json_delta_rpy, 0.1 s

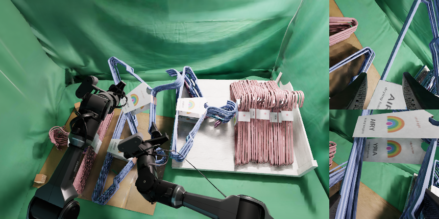R 343 139 242, 94 19 -28, 29 -89 35, 78. L 444 243 313, 69 13 -71, 60 -65 47, 39. Camera 2 3 910, 54 8 -84, 3 -100 -8

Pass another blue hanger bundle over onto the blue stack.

{"right": {"position": {"x": -2.5, "y": 4.6, "z": -1.8}, "rotation": {"roll": -0.6, "pitch": -0.5, "yaw": 0.7}, "grip": 0.37}, "left": {"position": {"x": 0.3, "y": 0.1, "z": 3.3}, "rotation": {"roll": -0.3, "pitch": -0.4, "yaw": 0.4}, "grip": 0.40}}
